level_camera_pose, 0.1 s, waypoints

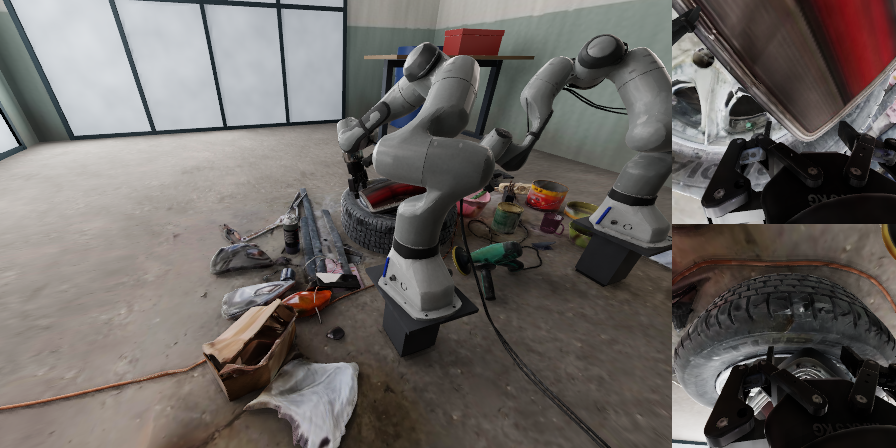R 496 539 1092, -34 92 18, -46 0 -89, 87. L 122 543 1176, 25 96 -14, -49 0 -87, 88. Camera 740, 0 51 86, 100 0 0
R624635523466592518454500411087 L531636544525596486451500413088

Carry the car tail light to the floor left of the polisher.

R622636524466592518454500411087 L532637543524596486451500413088
